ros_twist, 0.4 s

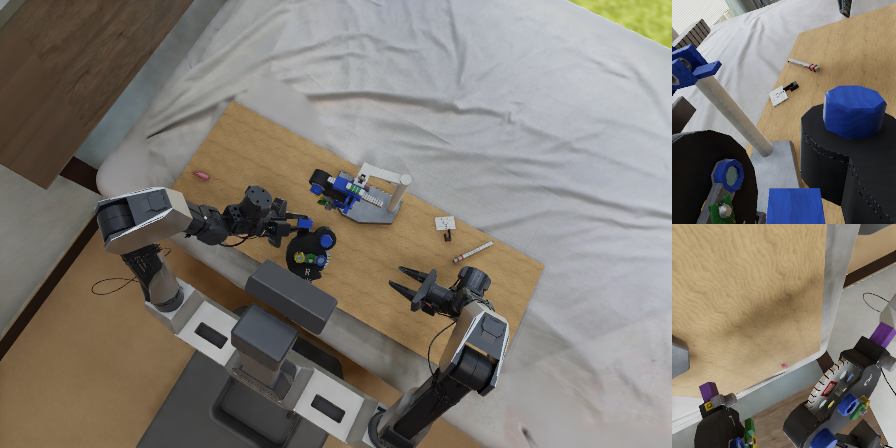R 310 -178 216, -1 93 -36, -90 15 41, 48. L 309 106 244, 50 -61 -62, -86 -28 -42, 22. Camera 148 -81 1229, 20 11 -97, 49 -87 0

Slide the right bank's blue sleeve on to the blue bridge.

right_twist: {linear: {x: 0.000, y: 0.000, z: 0.000}, angular: {x: 0.00, y: 0.00, z: 0.00}}
right_gripper: {position: 0.048}
left_twist: {linear: {x: 0.040, y: -0.171, z: 0.033}, angular: {x: -0.05, y: -0.66, z: -0.73}}
left_gripper: {position: 0.000}
